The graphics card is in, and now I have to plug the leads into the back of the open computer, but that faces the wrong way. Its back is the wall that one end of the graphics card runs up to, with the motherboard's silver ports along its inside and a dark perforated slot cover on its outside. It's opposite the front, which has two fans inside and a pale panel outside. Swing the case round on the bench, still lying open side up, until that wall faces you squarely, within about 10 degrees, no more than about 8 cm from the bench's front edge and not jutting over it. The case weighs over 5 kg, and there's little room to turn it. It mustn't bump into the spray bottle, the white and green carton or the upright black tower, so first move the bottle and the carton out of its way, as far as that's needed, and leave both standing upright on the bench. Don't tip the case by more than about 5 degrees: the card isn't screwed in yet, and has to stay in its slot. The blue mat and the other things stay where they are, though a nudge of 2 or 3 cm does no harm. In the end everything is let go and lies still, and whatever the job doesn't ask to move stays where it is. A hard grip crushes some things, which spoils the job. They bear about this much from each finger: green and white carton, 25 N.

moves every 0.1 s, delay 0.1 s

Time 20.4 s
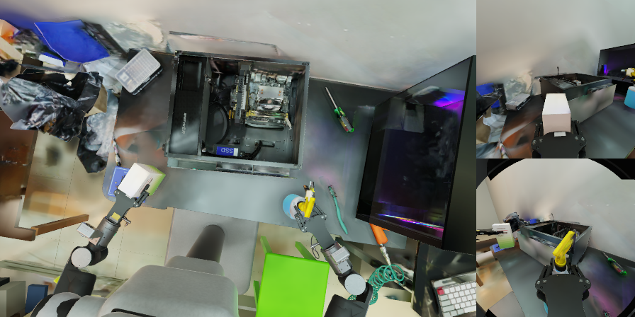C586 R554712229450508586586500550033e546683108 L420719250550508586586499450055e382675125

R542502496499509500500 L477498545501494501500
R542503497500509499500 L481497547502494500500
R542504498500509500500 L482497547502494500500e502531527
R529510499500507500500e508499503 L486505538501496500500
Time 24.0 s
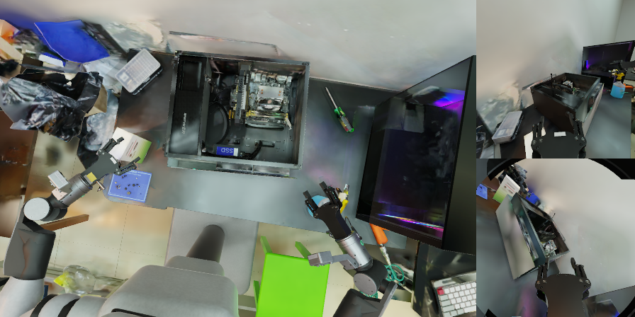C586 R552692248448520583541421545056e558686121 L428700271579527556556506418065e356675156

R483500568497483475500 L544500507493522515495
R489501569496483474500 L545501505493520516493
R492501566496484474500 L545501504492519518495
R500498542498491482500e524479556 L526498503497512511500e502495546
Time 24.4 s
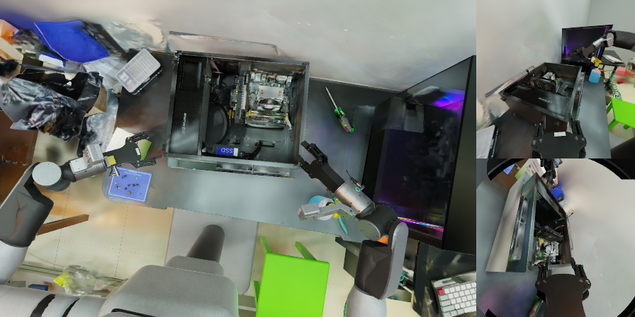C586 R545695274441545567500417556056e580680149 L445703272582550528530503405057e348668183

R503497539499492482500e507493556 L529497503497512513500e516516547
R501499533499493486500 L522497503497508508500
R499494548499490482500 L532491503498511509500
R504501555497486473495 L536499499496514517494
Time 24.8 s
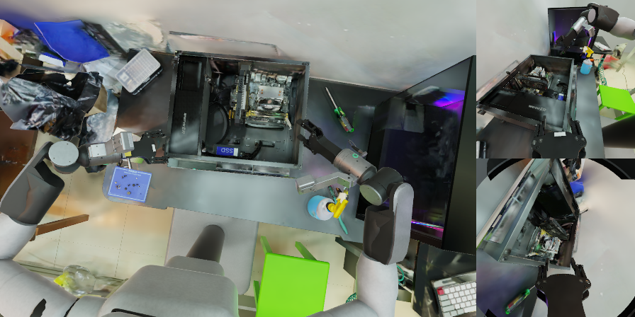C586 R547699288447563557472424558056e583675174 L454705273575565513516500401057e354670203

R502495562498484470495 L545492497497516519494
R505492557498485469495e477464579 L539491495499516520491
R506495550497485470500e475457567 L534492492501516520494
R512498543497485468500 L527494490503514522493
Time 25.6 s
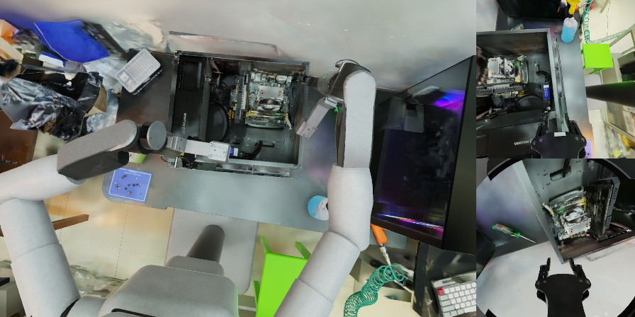C586 R556704322500594534407487535050e561655221 L475704265524597494482499402043e381652242

R505497511499496489500 L504496496503503508500
R504498505500498495500 L501498499501501503500
R499500502 L501499499
R501499501 Le500494500
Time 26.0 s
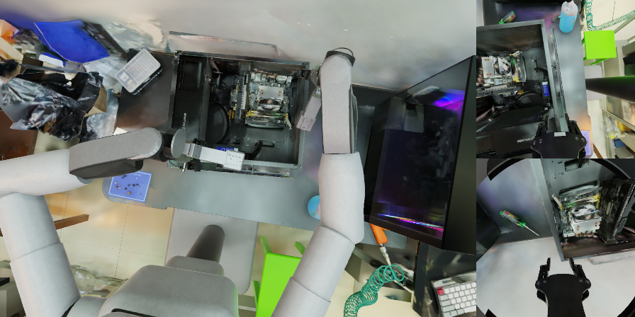C586 R557703324507594533405496531050e556649225 L476703264517598496479499402043e387644246

R500499500 Le500494500
hold
hold
hold
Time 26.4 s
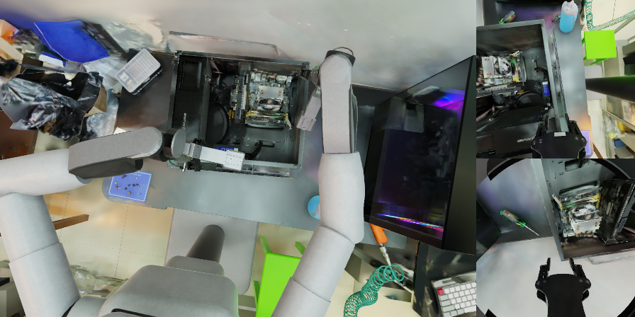C586 R557703324507594533405496531050e556649225 L476703264517599496479500402043e387643246

hold
hold
hold
hold
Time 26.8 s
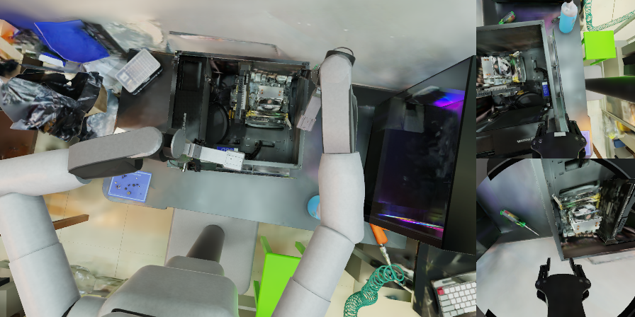C586 R557703324507594533405496531050e556649225 L476703264517598496479500402043e387643246

R500504500 L500504499
R501508501 L499508499
R501517500 L499518498
R501524500 L499525499e499505499
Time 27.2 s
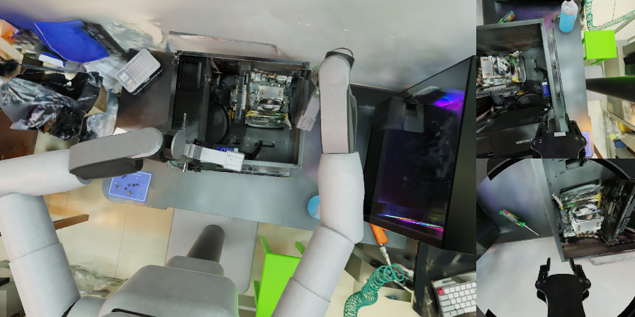C586 R557706325507594534405496531050e556650225 L476706264517598497479501402043e386645246

R500527499e501502499 L499528497e499504499
R499526499e501500499 L497526500
R500500500500500500500 L500500500
R500500500500500500500 L500500500500500500500
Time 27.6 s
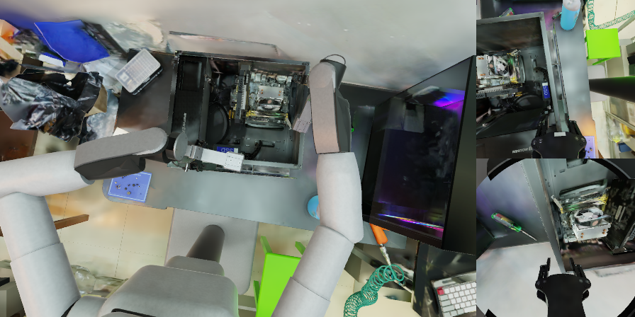C586 R556714324506594533405496531050e556651225 L476709263518598497479500402043e386646246

R500501502 L501499503
R500504499 L501496501
L501497501
hold
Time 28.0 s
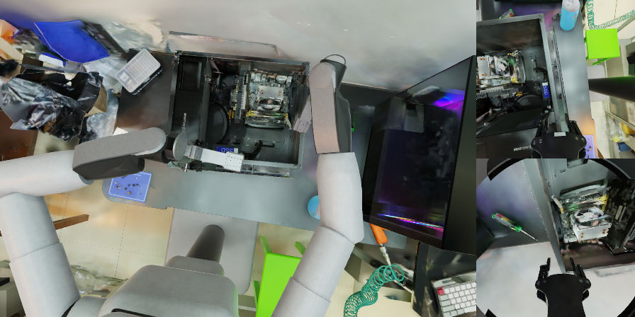C586 R556714325507594534405496531050e556651225 L477709264518598497479501402043e386645246

hold
R500501500 L501500498500500500528
L501500496500500500528
L501500495500500500518
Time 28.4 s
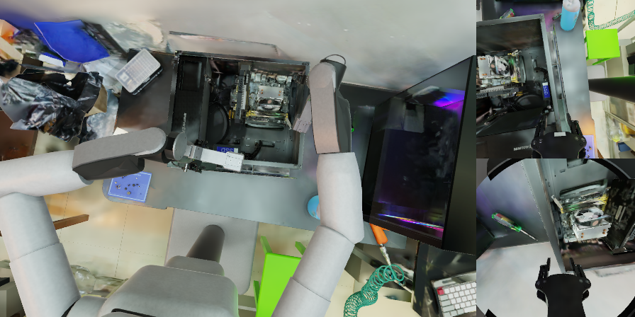C586 R556714325506594534405495531050e556651225 L477709264518598498479502402067e386644246

R500502500 L501500495e501488501
R500502500 L501500496499500501500e502485501
R500502500e501493501 L499500499
Re501492501 L500500497
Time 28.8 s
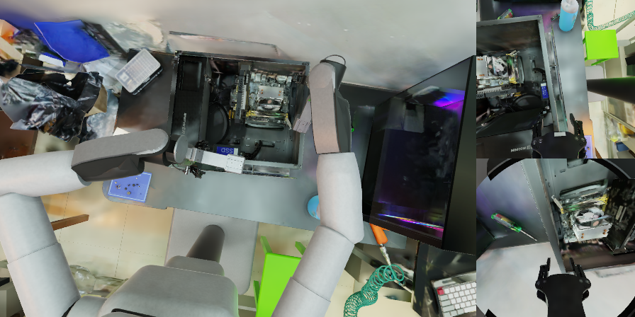C586 R555715325505594534405494531050e556651225 L477709262518598497479501402070e386642246

R506499500 L500500495
R503499501 L501500495e501490501
R501500501 L501500496e502488501
R500500501 L499502500
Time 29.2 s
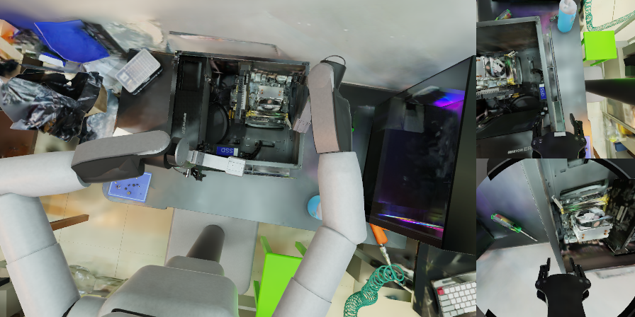C586 R557715325507594534405495531050e556649225 L477709260517598497480500402070e386640246

R499500501 L500504500
R499501500 L500505499
Re500492501 L500506499
R500501500e500491501 L500505499e502493501
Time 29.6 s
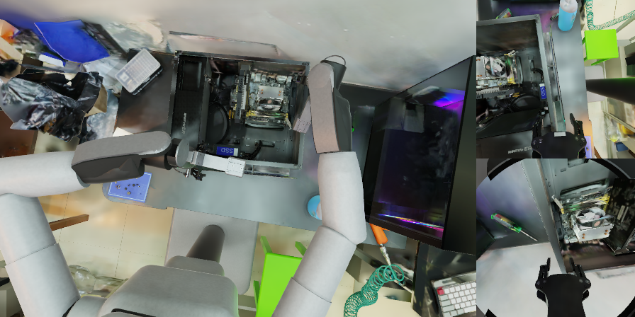C586 R555716325505594534405494531050e556649225 L477710260517598497479501402070e387639246

R506499500 L500505499e502491501
R502500501 L499504502
L500505501
R501501500 L500505500
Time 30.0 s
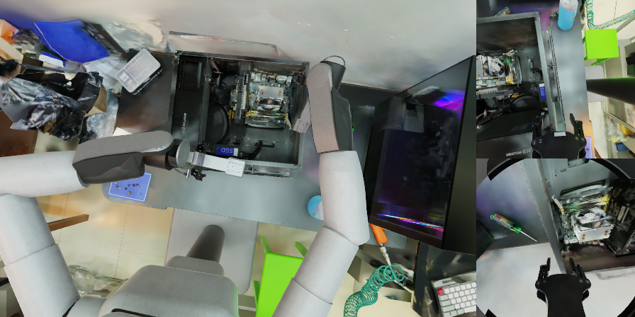C586 R557716325507594534405495531050e557647225 L477711261517598497479501402070e387637246

L500505499
L500505499e503492501
R500502500 L500506499e503490501
R500502500e498494501 L499505502
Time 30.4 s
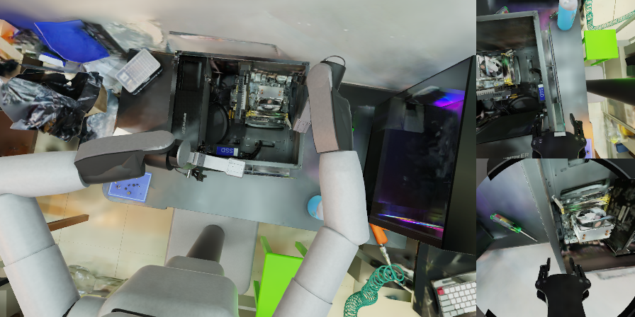C586 R556717325506594534405495531050e556647225 L477714260518598497479500402070e387637246

Re498493502 L500505501
R504499501 L500504500
R500500501500501500500 L500505499e503493501
R499502500 L500505499e504491501
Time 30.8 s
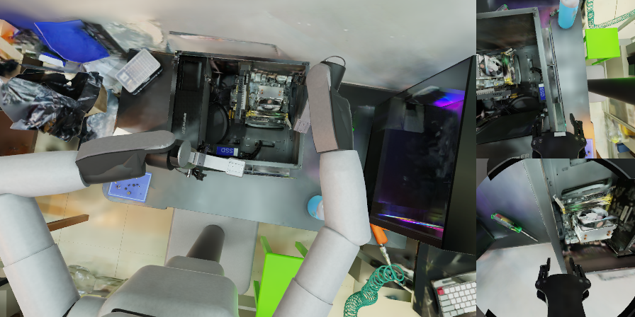C586 R558717325507594534405496531050e556646225 L478715260518598496479500402070e387635246

R498502500 L499504502
R501502500 L499505501
R501502500 L500504500
R501503500 L500505499e504492501
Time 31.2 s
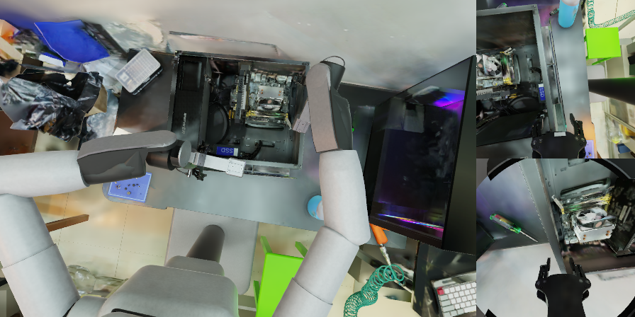C586 R557717325507594534405496531050e556646225 L477716260517598497479501402070e388633246

R500503500 L500506499e505490501
R501503499e498493501 L499505502
R501502499e499492501 L499504501
R504500500 L500504500
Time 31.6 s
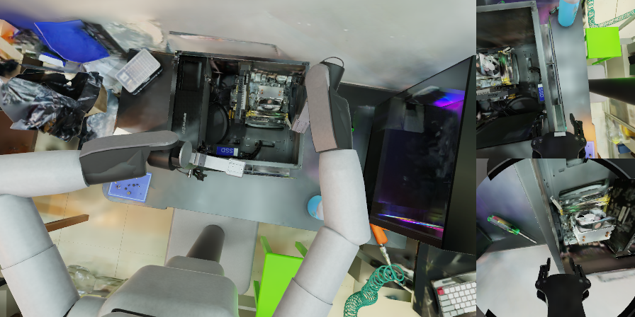C586 R557718325507594533405496531050e556645225 L477718260517598497479501402070e389631246

R502500501 L498503500500500501494e503491500
R503500500 L496502500499500501494e502488499
R503500500 L495500503
R503500500 L496500502
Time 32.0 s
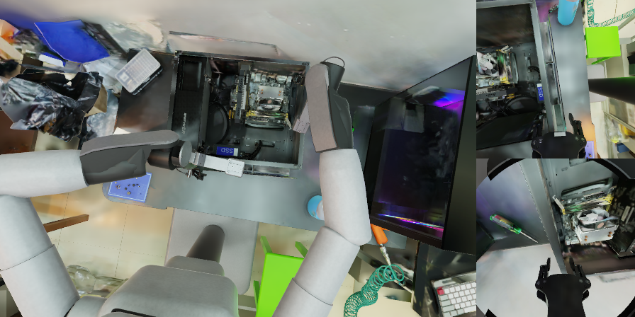C586 R557718325507594534405496531050e556645225 L476719260517599496479500402065e389629246

R503500500 L497500501
R502500500 L497500500501500500494
R504500500 L496501500501500500494e499488498
R504500500e497493502 L495501500500500500495e500486497
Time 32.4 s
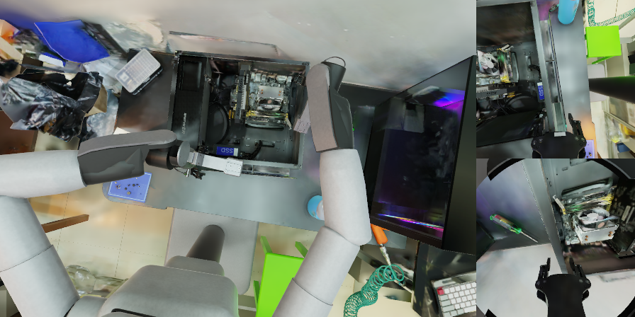C586 R558718325506594533405495531050e556644226 L475719260517598496480500402060e389627246

R503500500e497493502 L495500502
R506499501 L496500501500500500495
R504499502 L496500500
R503500501 L497500500
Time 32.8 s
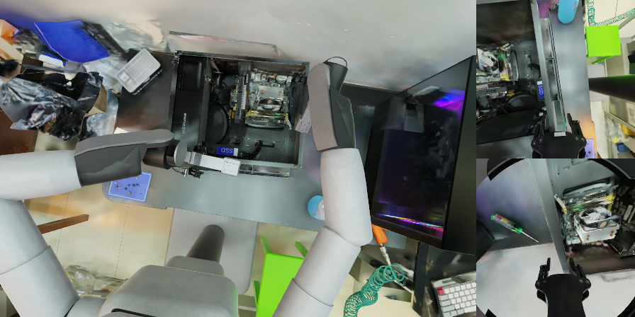C586 R559718325507594533405496531050e555643226 L474719261517598496480500402055e388624245

R503500500 L498501500e502491498
R503500500 L497501500e502490498
R503500500 L497500501
R502500500
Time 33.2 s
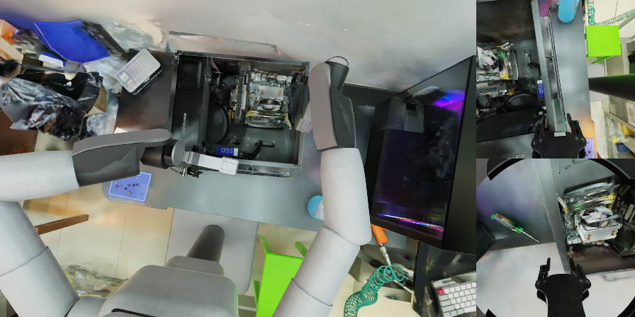C586 R560718325507594534405496532050e555643226 L473719261517598496480500402055e388623245

hold
hold
hold
hold
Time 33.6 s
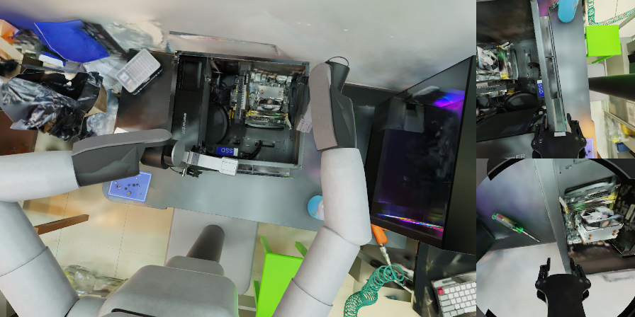C586 R560718325507594533405496531050e555643226 L473719261517598496480500402055e388622244

R502500500 L499500500
R503500500 L497501501
R504500500 L497501501
R505500500 L497500501
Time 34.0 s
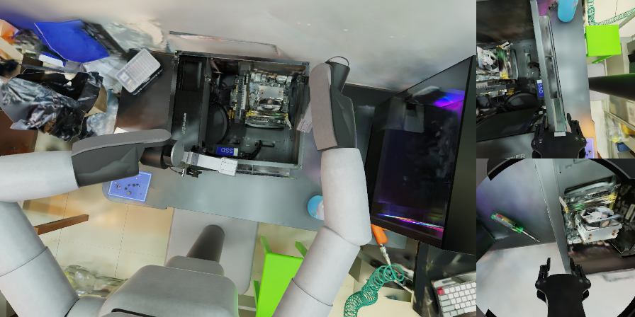C586 R560718325506594534405495531050e555643226 L472719261517598496480500402055e388622244

R505500499 L498499500
R505500499 Le501495499
R505500499 Le501495499
R505500499
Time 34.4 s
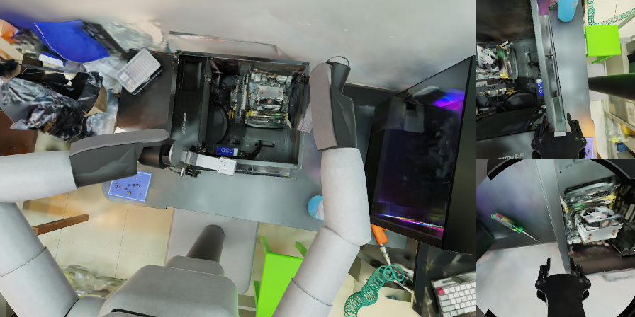C586 R560718325506594534405495531050e555643226 L472719261517598496480500402055e388621244

R505500499
R505500499
R504500499
R504500499
R504500499 L498501500
R504500499 L496501500
R504500499 L495500501
R504500499 L494500501
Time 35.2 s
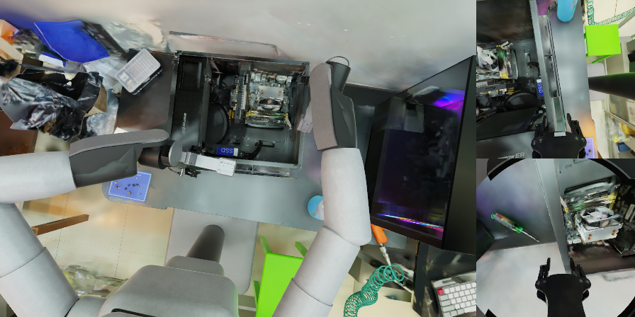C586 R560718325506594534405495531050e555643226 L472718261518598496479500402055e388621244

R504500499 L500500500500500500500
R504500499 L500500500
R504500499
R504500499
R504500499
R505500496 L499501500
R507499492 L498503499500500501500
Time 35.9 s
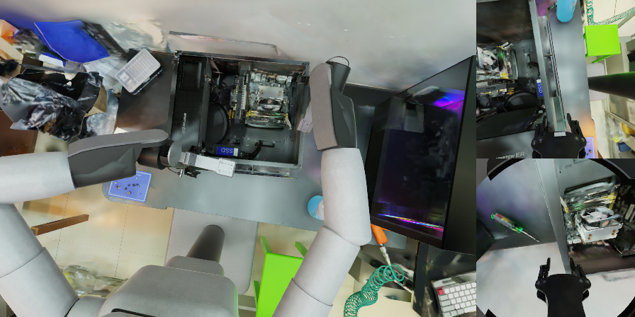C586 R560718325506594534405495531050e557642225 L472718261518598496479500402055e387621244

R508499488499502499500 L495502498
R509499485499503499500 L492501496499502501500
R511499480500504499500 L489501496499503501500
R512499477500504499500 L486502497500503501500
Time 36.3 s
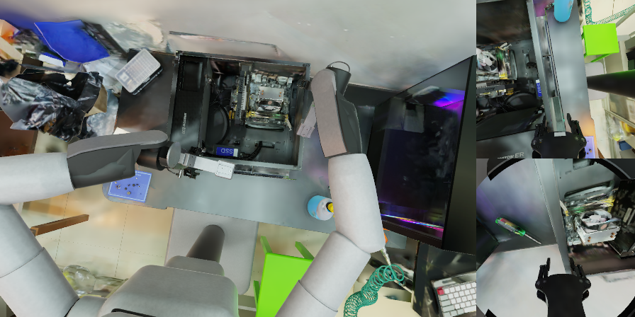C586 R561718318507594533406495534051e565641220 L470718259518598496474500403055e386620243

R512499473499504499500 L484502497500503502500
R511498471498505499500 L482502498500504502500
R511498468497506499500 L482502498500505502500
R510498466497506498500 L481502499500505503500
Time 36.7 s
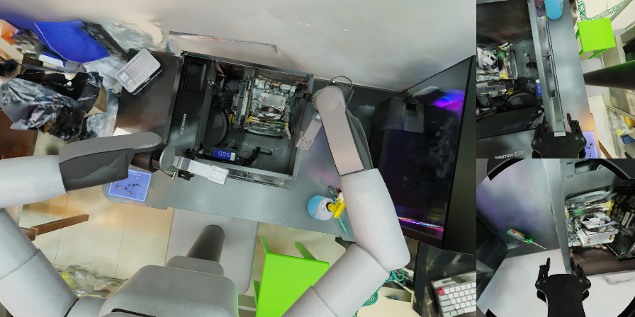C586 R562717308508595531408495540051e573640212 L466718258517598495467501405055e384618241

R509499462497507499500 L481503500501506503500
R508499460496507499500 L481502502501506503500
R507499457495507499500 L480502503501507503500
R506499456495508499500 L480501506502508503500
